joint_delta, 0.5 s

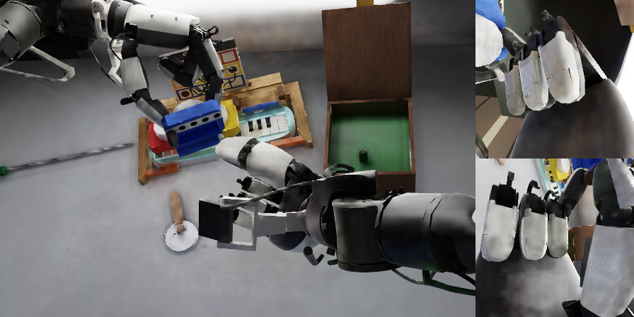R joints -33 -53 38 119 23 -27, 390 -2 202, 80 52 30, -28 -12 95, 10, tips 40 92 66, 42 56 72, 22 76 5, 36 77 -8, 48 76 -26. L joints 12 -93 129 94 -81 -61, 447 62 209, -87 -46 -19, 48 -87 -7, 42, tips 36 -100 66, 37 -31 69, 23 -70 6, 37 -68 -8, 51 -65 -21. Camera 6 -211 719, 56 29 -77, 20 -96 -22

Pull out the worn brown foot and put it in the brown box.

R583518570752611073490t500500500l500500500 L500500500500500500458t500500500i500500500
